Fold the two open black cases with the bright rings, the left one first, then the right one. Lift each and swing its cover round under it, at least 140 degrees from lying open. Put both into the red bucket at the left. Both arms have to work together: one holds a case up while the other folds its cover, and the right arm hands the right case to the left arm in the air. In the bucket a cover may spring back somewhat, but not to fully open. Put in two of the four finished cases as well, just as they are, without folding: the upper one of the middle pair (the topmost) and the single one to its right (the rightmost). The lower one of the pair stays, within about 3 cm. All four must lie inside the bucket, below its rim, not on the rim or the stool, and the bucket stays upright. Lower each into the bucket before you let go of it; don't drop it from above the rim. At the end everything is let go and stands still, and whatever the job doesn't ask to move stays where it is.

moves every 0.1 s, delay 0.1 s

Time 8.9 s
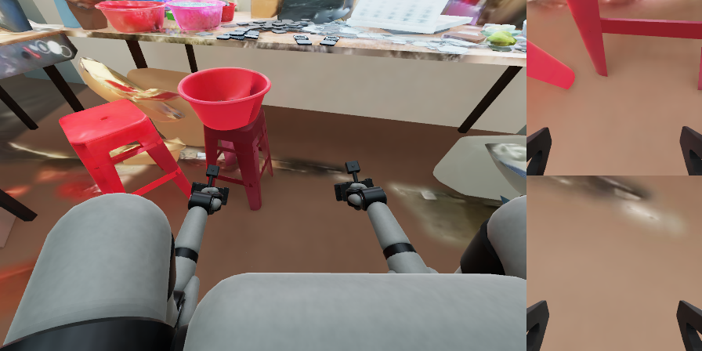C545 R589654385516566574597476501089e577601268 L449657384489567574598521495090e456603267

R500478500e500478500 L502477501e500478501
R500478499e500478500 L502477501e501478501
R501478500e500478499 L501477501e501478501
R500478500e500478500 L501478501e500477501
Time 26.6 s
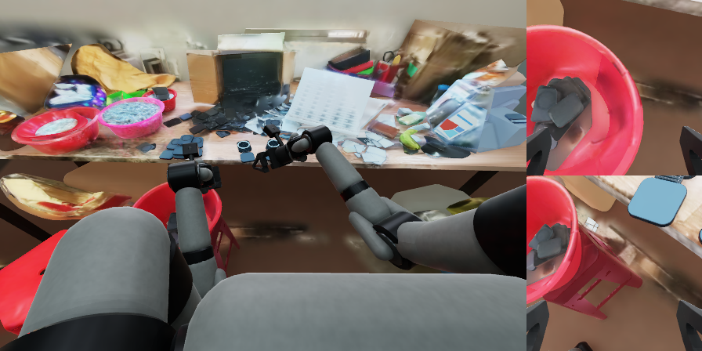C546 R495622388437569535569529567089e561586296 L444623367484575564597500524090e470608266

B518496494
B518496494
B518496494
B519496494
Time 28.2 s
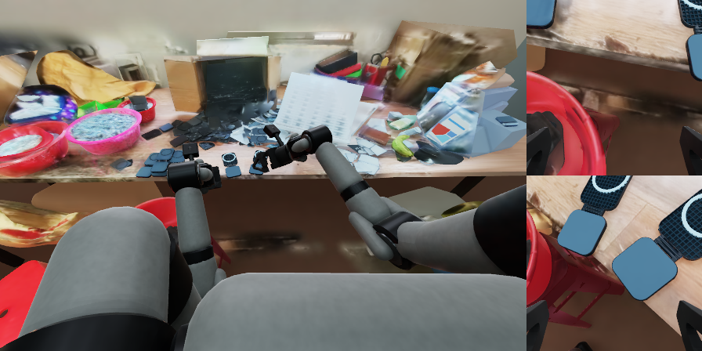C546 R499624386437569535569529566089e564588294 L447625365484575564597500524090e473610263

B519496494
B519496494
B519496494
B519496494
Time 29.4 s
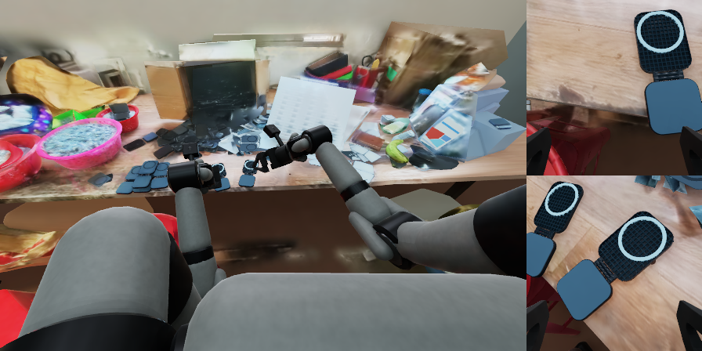C545 R498622385437569535569529567089e564586294 L446623365484575564597500524090e473608263

B519496493
B519496493
B519496494
B519496494
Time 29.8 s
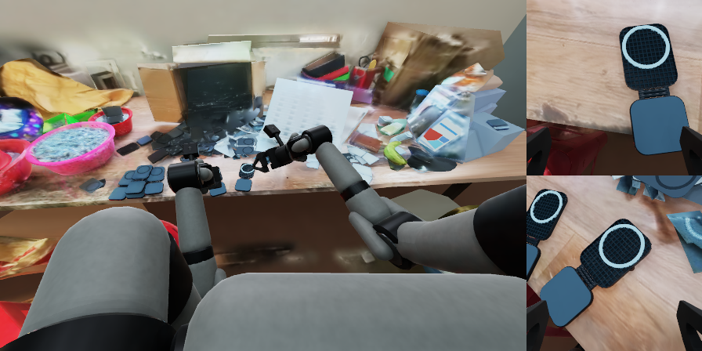C546 R501627387437569535569529566089e567590295 L450628366484575564597500524090e475613265

B519496494
B519496494
B519496494
B519496494
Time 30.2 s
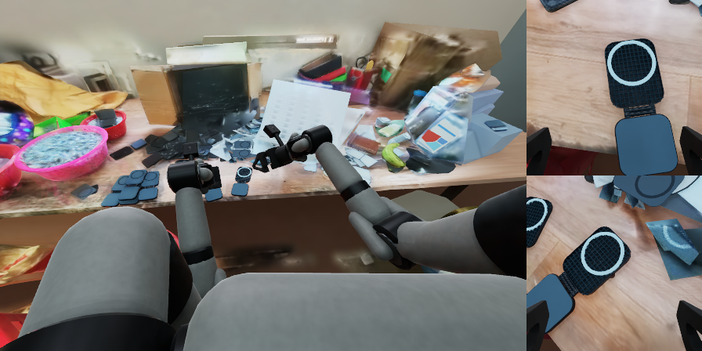C546 R499620385437569535569529567089e565584294 L448621365483575564597500525089e474606263

B519496493
B519496493
B514497496
B509498498
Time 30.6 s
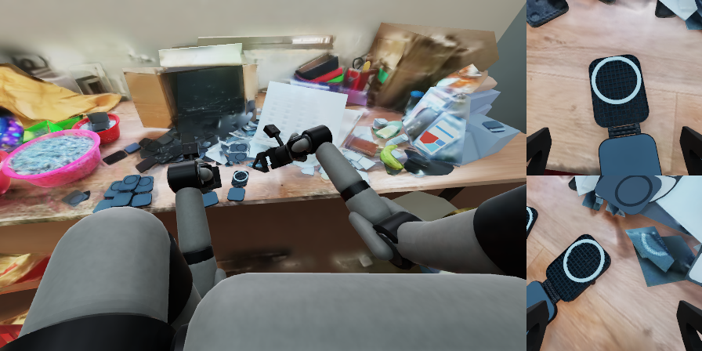C546 R500623383437569536569529566089e564587291 L448624363484575564597500523089e473609261

B505498499
hold
hold
hold
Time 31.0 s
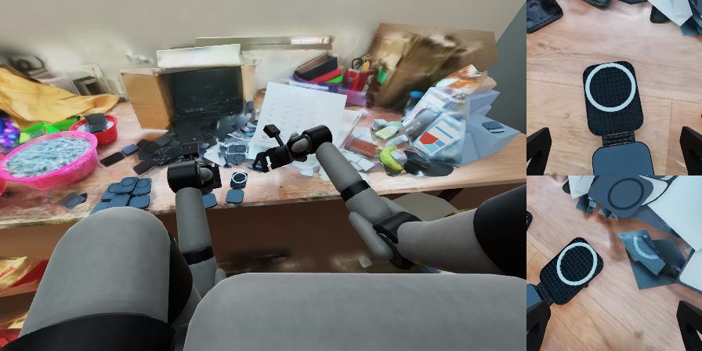C546 R500623383437569535569529566089e564587291 L448624363484575564597500524089e473609262

hold
L496505513497495499500
L492509524494492498500
L492506522495493498500
L492502517497494500500
L492507514497494500500
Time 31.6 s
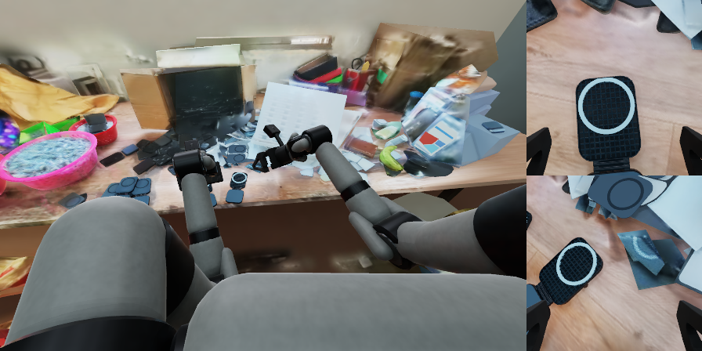C546 R499623383437569535569529566089e564587291 L447628370482579558595499530089e477605271

L494510512497495500500
L494506510498496500500
L496501506e509492510
L496502502e509495505
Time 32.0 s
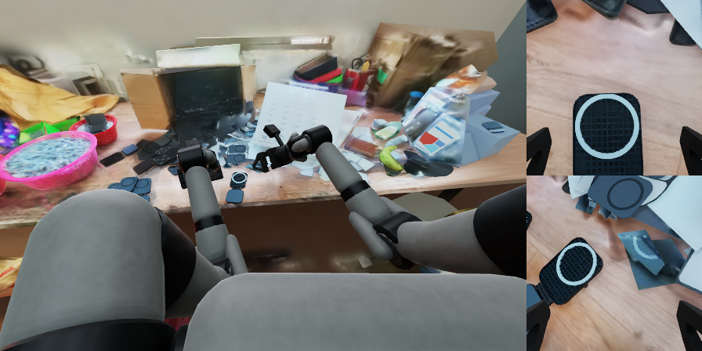C546 R499623383437569535569529566089e564587291 L445632374479582554593500536089e479602276

L501505502
L500507500
L499508499
L499509499
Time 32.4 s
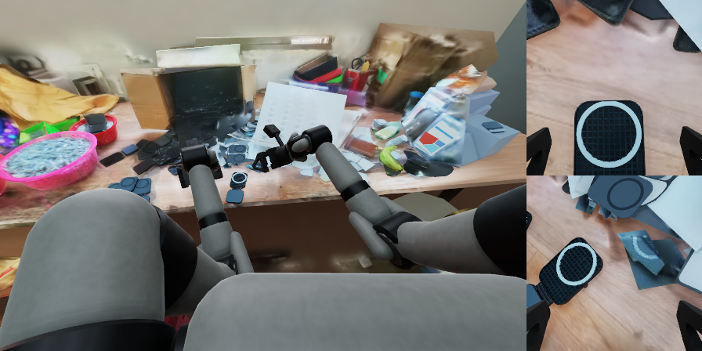C546 R499623383437569535569529566089e564587291 L444632376479581555593500536089e481601277

L498511498
L498508497
L499504498
L499502499
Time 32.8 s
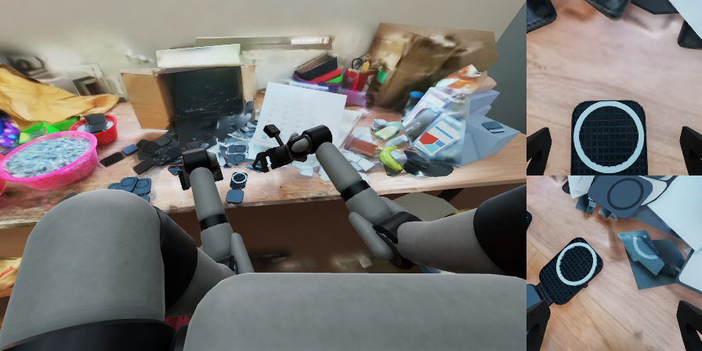C546 R499623383437569535569529566089e564587291 L444635376479581554593500536089e482602277

L499501499
L499501499
L499501499
L499501499
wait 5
L498501498499499500500
L496503495
L497509496
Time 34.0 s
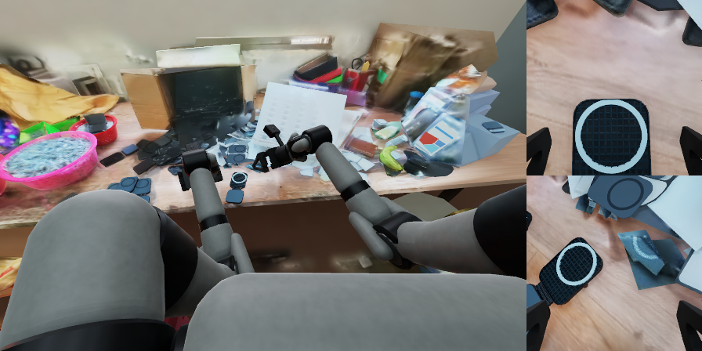C546 R499623383437569535569529566089e564587291 L444636375478582554593500537089e482602277

L499513498
L500511499
L500506500
hold
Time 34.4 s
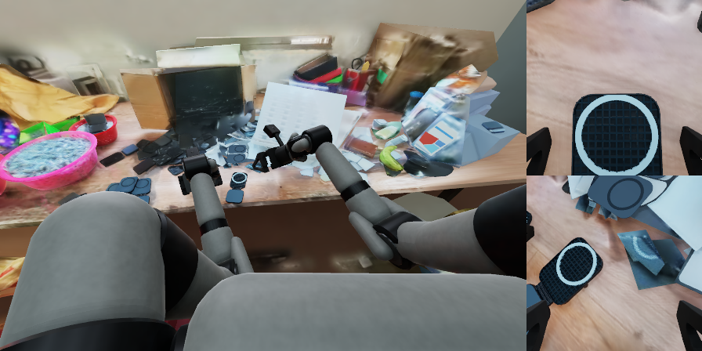C546 R499623383437569535569529566089e564587291 L443640374478582553593501537089e482602276

Le504498501
L501501499499500500460e504498502
L501501499499499500460
L500501498499499500460
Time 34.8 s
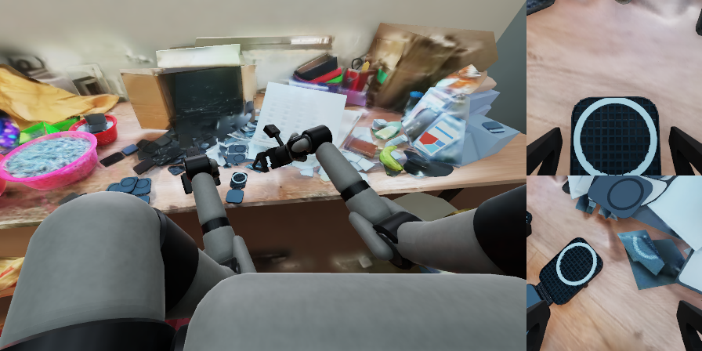C546 R499623383437569535569529566089e564587291 L443640375478581554593500537066e483602276

L500502498499500500460
L499501498499500500460
L500501498499500500460
L501486499
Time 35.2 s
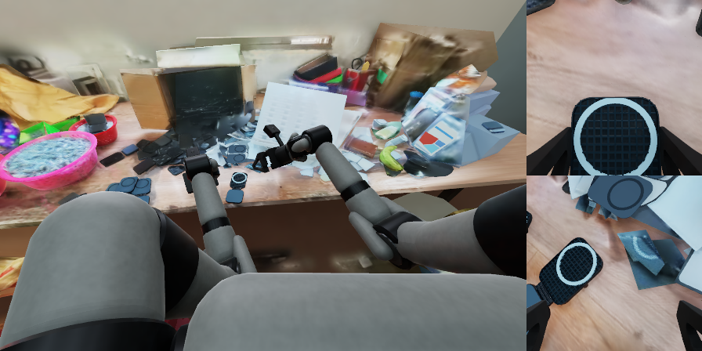C546 R499623383437569535569529566089e564587291 L443640375478581554593500538058e483602276

L500471499
L499471501
R494492493506497499460 L500463509505504499490
R489485486512495498460 L504456510507507497490
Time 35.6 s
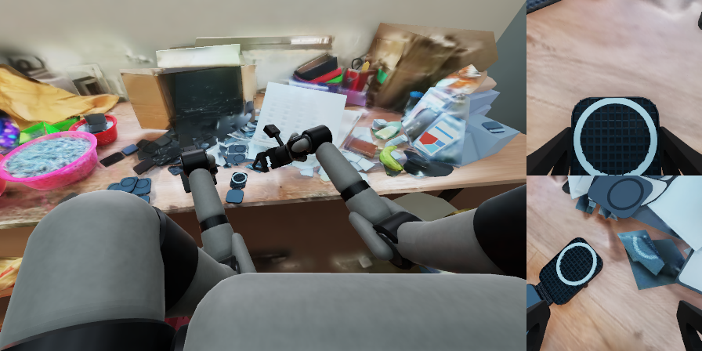C546 R499622383437569536569528567081e565587291 L443636372479584551593500538058e482602277

R490486489510496499460 L502463509507506498490
R495494488509497498460 L505471511508509496490
R493490485513496496463 L509476512509513493490
R486483480516494497480 L505475511510513493490
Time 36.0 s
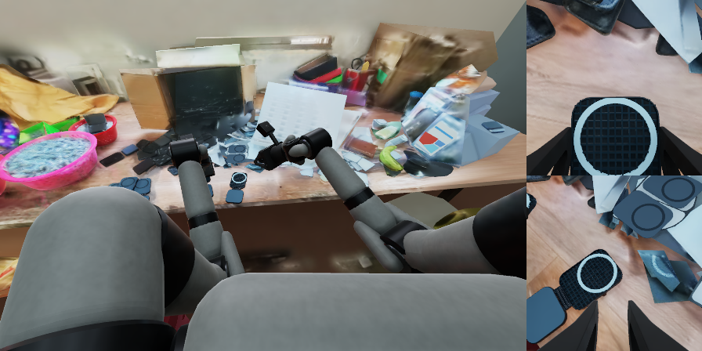C546 R494616378435564542564516575010e568589287 L445626375491580559596490527058e476602277

R487482483516494497500 L505474511510513493490
R489485484515495497500 L503474511510513494490
R486486483515494497500 L505474512511513494490
R482486483516494497500 L505473512511513493490
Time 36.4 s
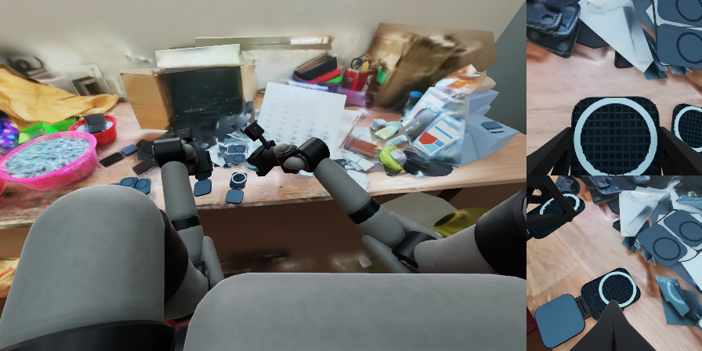C546 R487608370433556548556496583000e572591283 L448620379512573567597476508058e466602275

R480487484516495497500 L506473512511514493490
R476488485516495498500 L505473512511513493490
R473488485516494498500 L506476511510513493490
R484493492509497499500 L503483507507508496490
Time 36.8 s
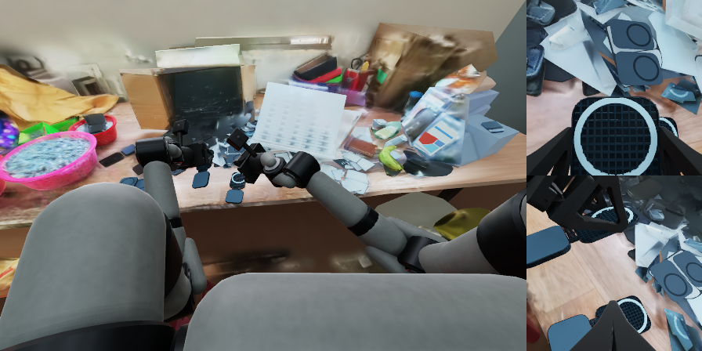C546 R476604363429547553548476585000e573591281 L451613383533561572593465486058e458601274

R484494495508498499500 L503483507507508497490
R479495495511498498500 L506481507507509496490
R474494490510496499500 L504482507507509496490
R486494496506498500500 L503484506505505498490
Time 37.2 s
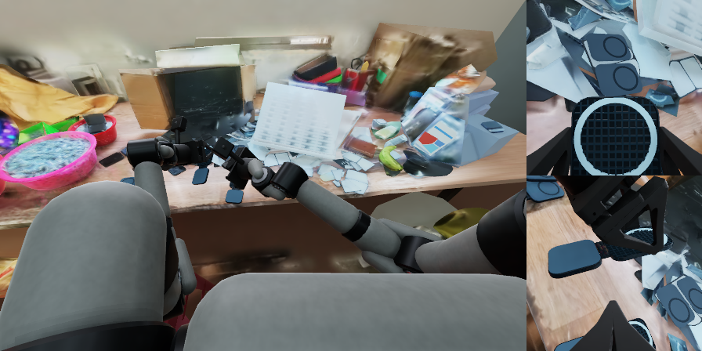C546 R468604359427542555542464583000e572591282 L452609384545553572588460474058e454600273

R491495500506499499500 L502486504504504499490
R489496499506499499500 L504485504505505498490
R486496495505498500500 L503485505505505498490
R489494497505499500500 L503487504504504499490
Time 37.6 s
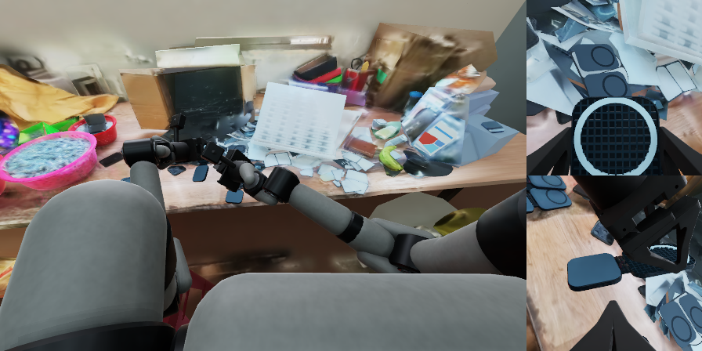C546 R463603357426539555539458582000e569591283 L453607386551548571585458467058e452599273

R492495499505500499500 L503486504504504499490
R493496499504500500500 L503487504504504499490e491494501
R493496499504499500500 L502487504504504499490
R492497498504499500500 L501488504503503500490
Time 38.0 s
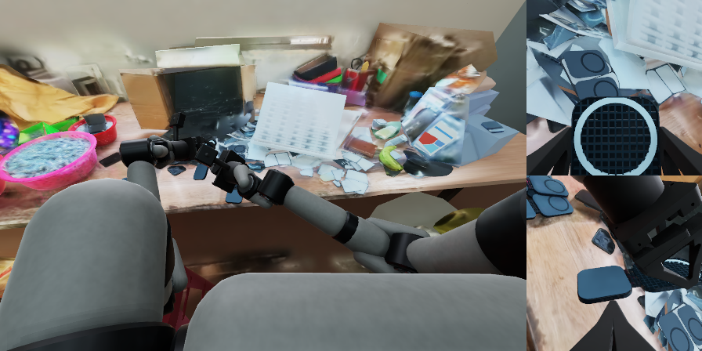C546 R460602356425537556538454581000e568591283 L454606386556544570582457462058e450598274

R493496498503500500500 L503488503503503500490
R496496499 L504488503503503500490
R498497500 L503490502
R499498501 L503490502
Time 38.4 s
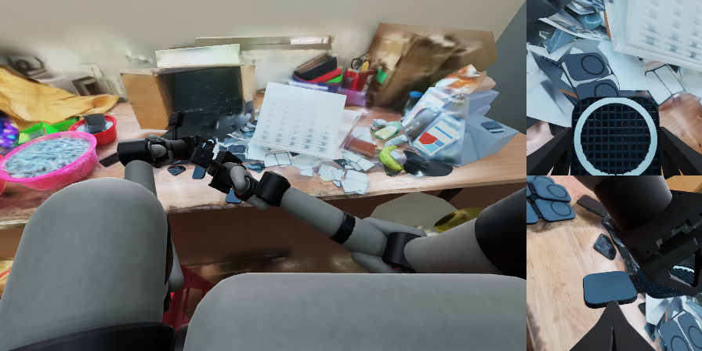C546 R458602355425535556537453580000e567591284 L453605387557543570581457461058e449597274

R500498501 L504490502
R500498500 L504490502
R500498500 L503492502
L502495501
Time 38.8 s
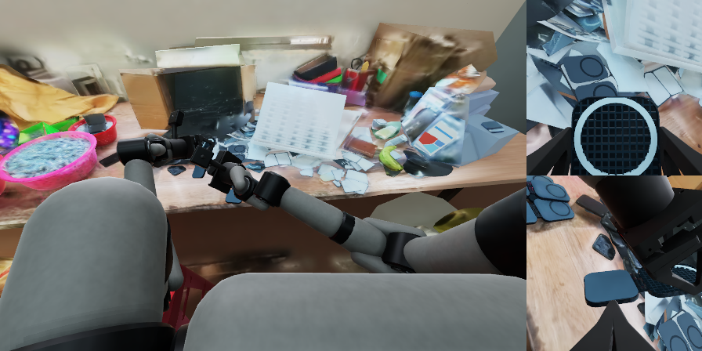C546 R458602356425535556537452580000e567591284 L453604387557543570581457460059e449597274

R500498500 L501497500
L500497500
L500498500
L501498500
L501498500
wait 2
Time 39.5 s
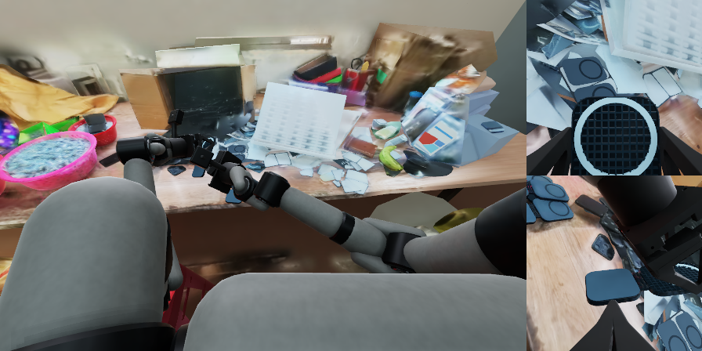C546 R458601356425535556537452579000e566591284 L453604387558542570581457459059e449597274

hold
R490505508
R480510515501499500500
R476512519
R475509518
R491512516499499500500
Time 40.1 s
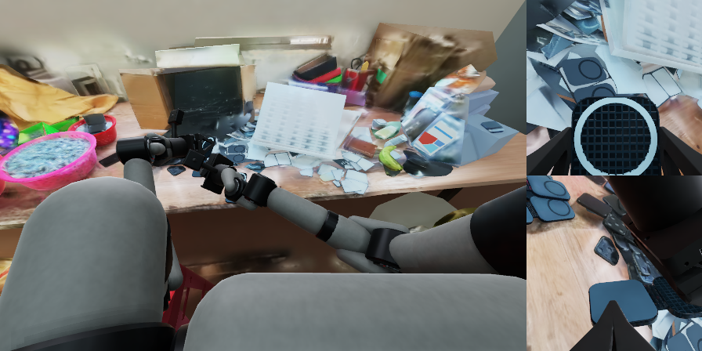C546 R450607360425535556536451579000e559590286 L453604387558542570581457459059e449597274

R506517511498497499500
R517522513497496498500
R523527516496496497500
R523520521496496497500
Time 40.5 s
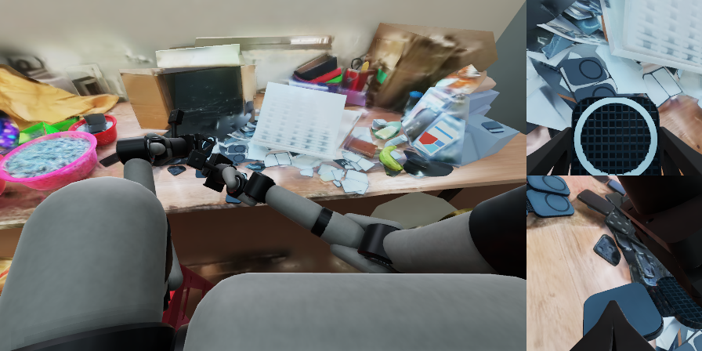C546 R451613365423536552532452581000e557589287 L453604387558542570581457459059e449597274

R520512523495496498500
R515500526496496499500
R512494528496496499500
R507486525496496499500
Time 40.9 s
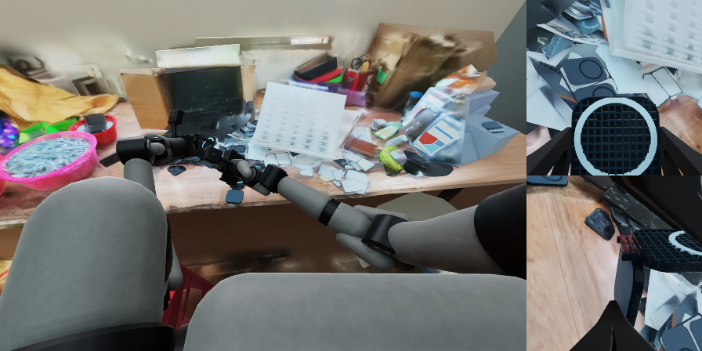C546 R458618375421541546526455585000e559586291 L453604387558542570581457459059e449597274

R501478521497496500500
R496477514498497501500
R494480509
R496489503
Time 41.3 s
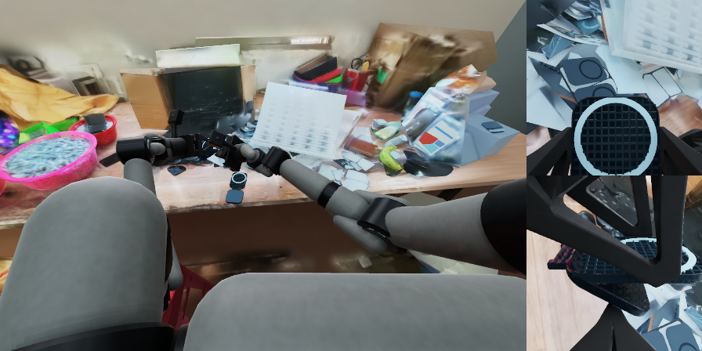C546 R459611382420543542523456587000e557581295 L453604387558542570581458459059e449597274

R500496501
R515496494
R528493487
R530495486
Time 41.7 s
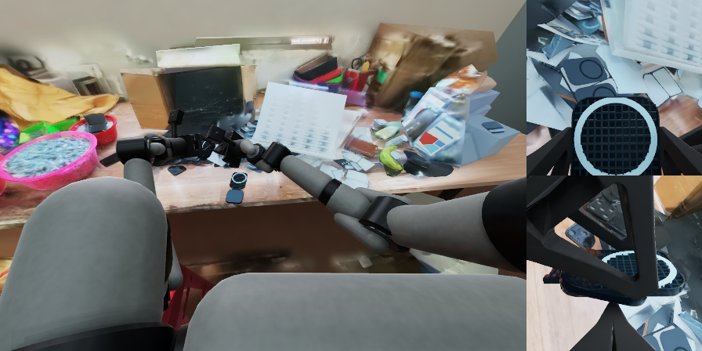C546 R459608382419542542523457587000e558580296 L453604387558542570581458459059e449597274

R525506487495504498540 L490502489499498501490
R520510486492507498540 L481506477498497501490
R517507486493508499540 L475511470497496501490
R512505491495506500540 L484512478497498501490
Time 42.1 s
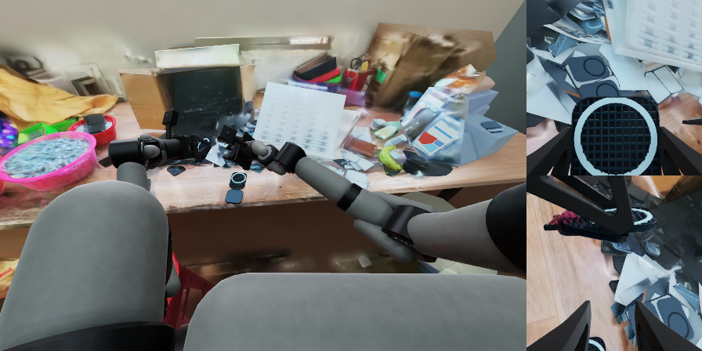C546 R470606377423545546528460587037e568583292 L449603383555543572583459461059e448598271

R508508493494506500540 L487508479498498501490
R507510493493508499531 L483506475498497500490
R506510491492509499514 L477507471498497501490
R502506493494506500500 L486511479497498501490
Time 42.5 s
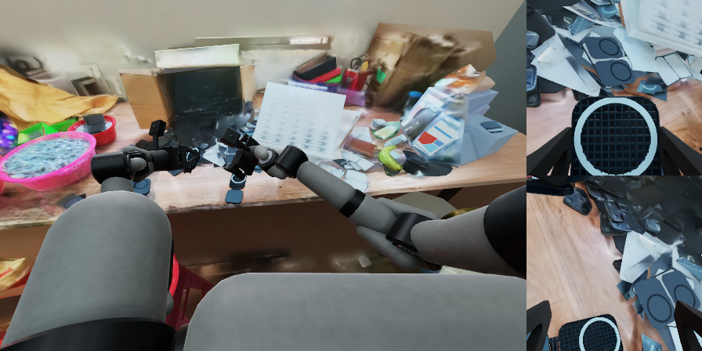C546 R474609375430550550538466586087e570585289 L442606373551545573585460466059e446601263

R502506494494506500500 L487509479498498501490
R502506493493507500500 L482507475498498501490
R503507491493508501500 L476507471498497501490
R501504493495506501500 L486509479497498500490
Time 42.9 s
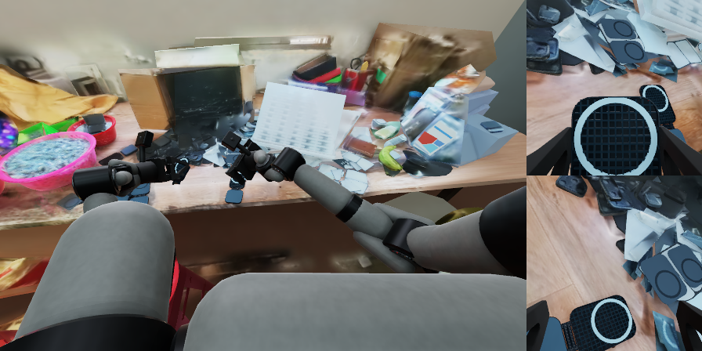C546 R476613373436555554546472584089e568587288 L434609364548548574587461470059e445603255

R501505493494506500500 L488508479497498500490
R503505493493508500500 L483507474498498501490
R503506492492509501500 L477507471498497502490
R501504494494506501500 L486509479498498500490
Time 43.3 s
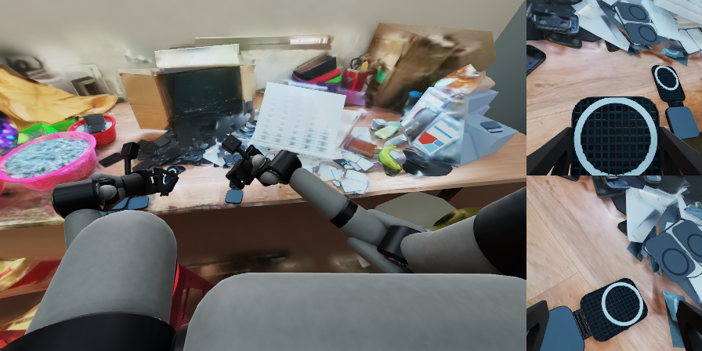C546 R477616370443561555555478581089e565590286 L427612355544551574588461475059e444604248

R501504495495506501500 L487506480499498501490
R504504495494508500500 L483505476499498501490
R504507493492509500500 L478507472498497502490e495496476
R502504495494506501500 L487508480e496496482
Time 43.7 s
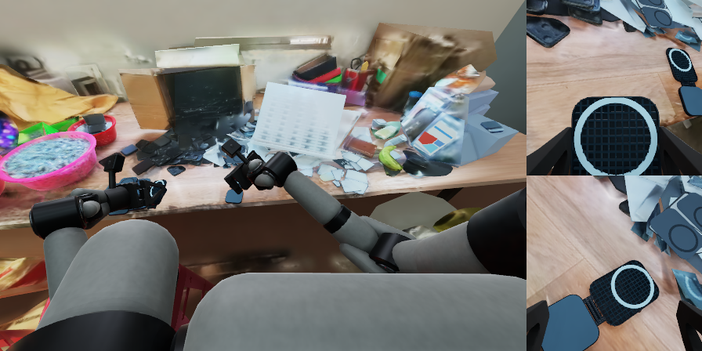C546 R478620367450566556563483576089e561593283 L420615346541552575590461478059e444604241

R500503496495506501500 L484509480497497502490
R501505495493509501500 L480510476498496502490
R500507493492510501500 L476511471497495502490
R500504494494506501500 L487510479497497501490
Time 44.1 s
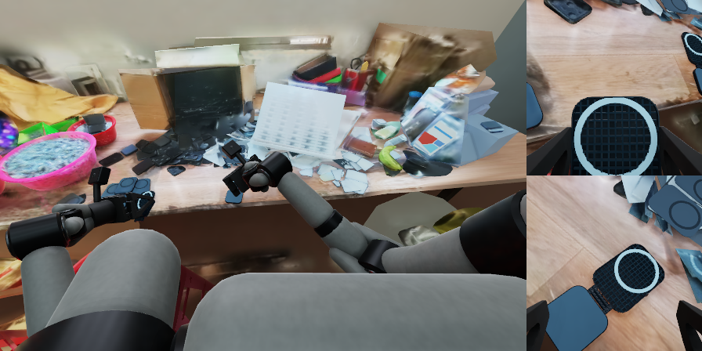C546 R479622365456570556571488570089e555596281 L413618337536556575592463484059e444603234

R498505494494506500500 L486510481498497501490
R498507495493509500500 L481512477497495502490
R494508493492509500500 L477516471496493502490
R496506495494506500500 L485513480497496502490
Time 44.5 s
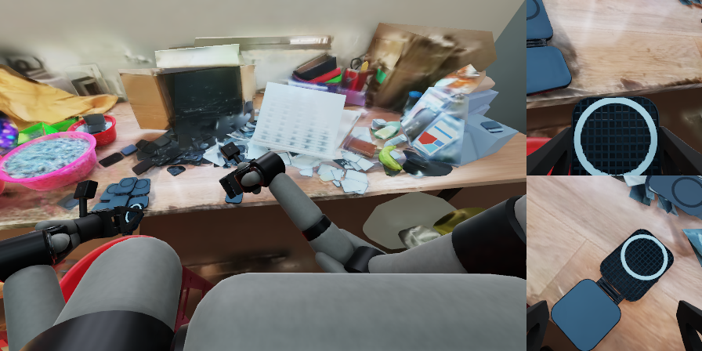C546 R478624363462575555578493563089e548598278 L406622329530559575593465490059e445603228

R495506496494507500500e474502489 L485514480497494502490
R495509495493509499500e466501486 L482517477496492503490
R488511490491509501500 L478521472494490504490
R491507494494506502500 L484515481496493502490
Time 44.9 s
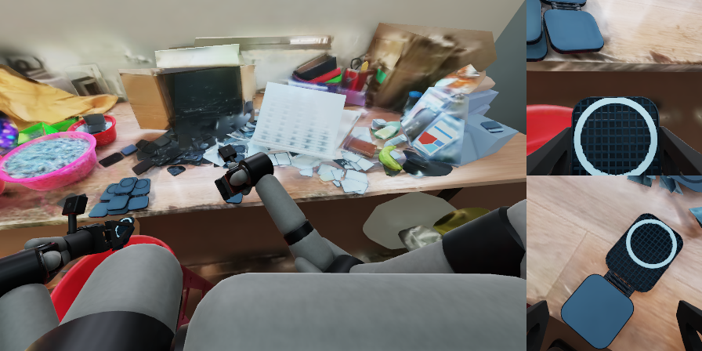C546 R475627361470579553584496554089e537598275 L400628321522564574595468500059e448604224

R497511498497503501500 L484516482496493503490
R501518500 L481520479495491505490
R501521499498502499500e492502490 L481524476494489504490
R502515499e490501490 L487517482496492503490
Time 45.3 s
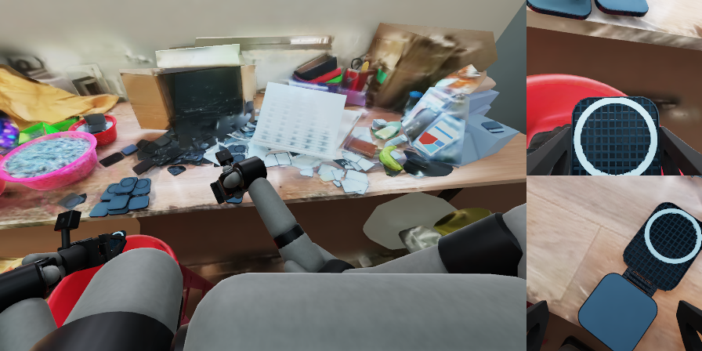C546 R474631360472581551586498551089e532598273 L394635314511569572596473512059e451604222

R497507497498500502500 L489512487497494503490
R498501499 L489512488497494503490
L490512487497494502490
L492511488497495501490
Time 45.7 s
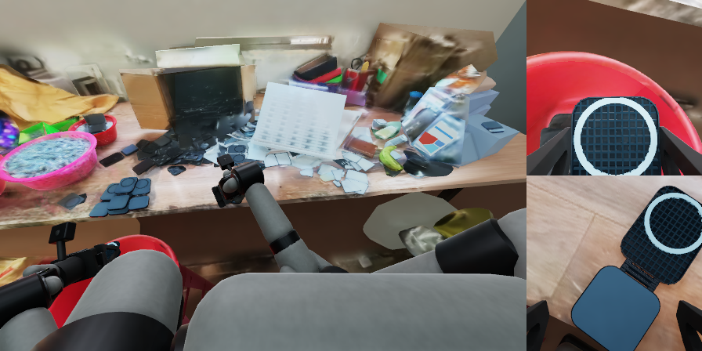C546 R474634359473582551587498550089e530599270 L390640309502572570595477521059e454605221

L493509490497496501490
L493507492498497502490
Re495499496 L494507492498497501490
Re494499496 L495508492498497501490
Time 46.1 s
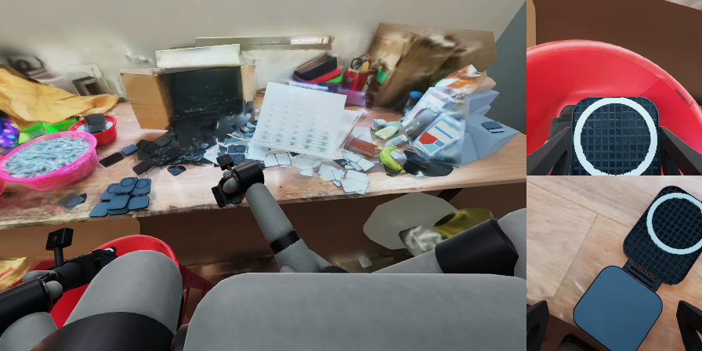C546 R474634359472582550586498550089e530599270 L387642306498573568595479525059e455606221

R499500499 L495508492498497501490
L496507493498497501490
L497505495
L499503497
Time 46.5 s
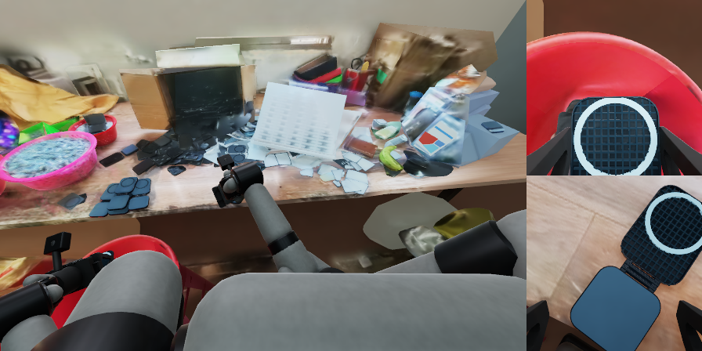C546 R474635359472582550587499550089e529599269 L386644304495574567594481529059e456606221

L499503497
L499503497
L499503497
L499503498
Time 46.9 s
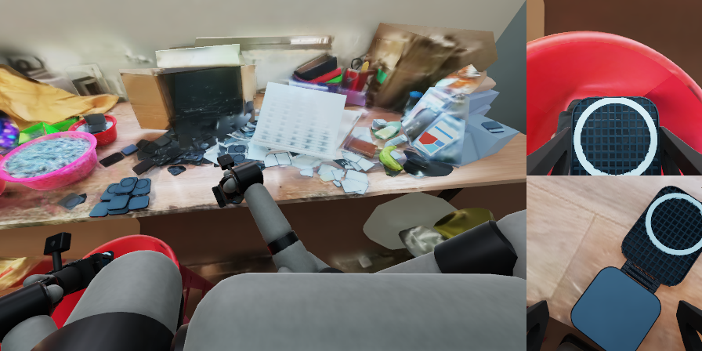C546 R474635359472582550586499550089e529599269 L386644304494574567594481529059e456606221

L499501498
hold
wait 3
R500502500 L500514497497500501490
R500504500499501500500 L500529495494500502490
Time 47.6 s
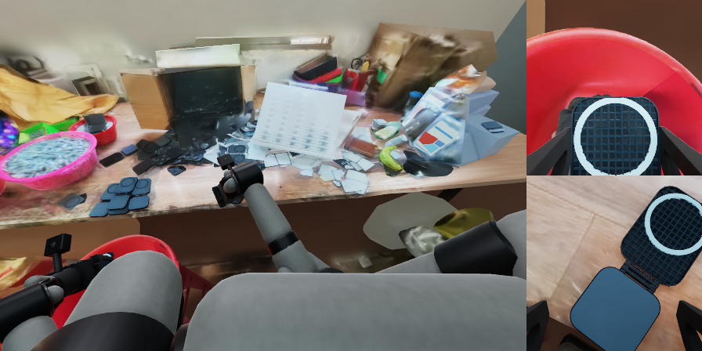C546 R474635359472582550587499550089e529599269 L385646303493575566594482530059e456606220

R501506499 L503537494493501501490
R500505499 L500521496496501502490
R501507499 L499521496496500502490
R502509499 L499528495494500502490
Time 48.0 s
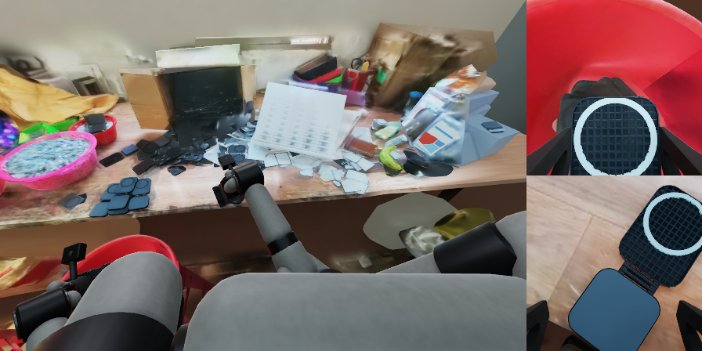C546 R474635360471582550587500549089e528599269 L385658301492580560594487531059e457606220

R502509499500501500500 L502536495493501501490
R501507498 L500518498497501502490
R501507497 L498516502498500502490
R501506499 L498525502497500502490
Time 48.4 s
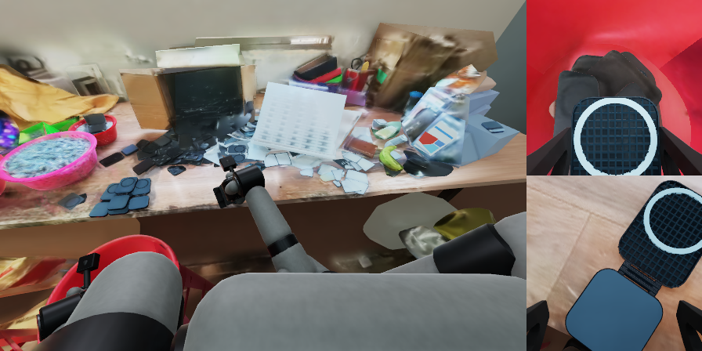C546 R474637360471581551588501548089e528599268 L386671297490584553594491532059e457607221

R501506499 L502525501
R501505498 L500521501
R501503498 L497521504500501501490
R501503498499500498460 L499525505
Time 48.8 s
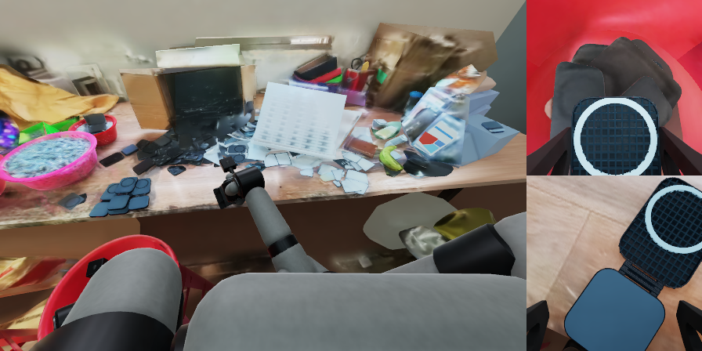C546 R474638360471581551588501548089e528599268 L385682297489586551595493532059e456607224

R501502499500500498460 L500526504
R502502499500499499460 L498512504
R502503498499500499460 L501502504
R501503498499500499463e498499498 L502500502500500499521
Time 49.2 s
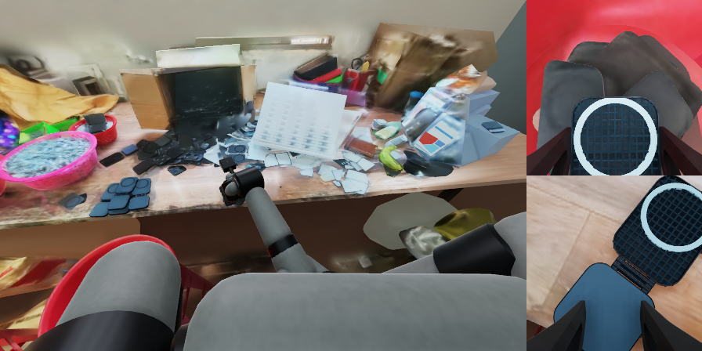C546 R474638360471581551588501548029e528599268 L385689298488585552595494531059e455608228

R500501498499500499479 L501500501499500500521
R500502497 L501499501499500500518
R499501498 L502499501
R499501498
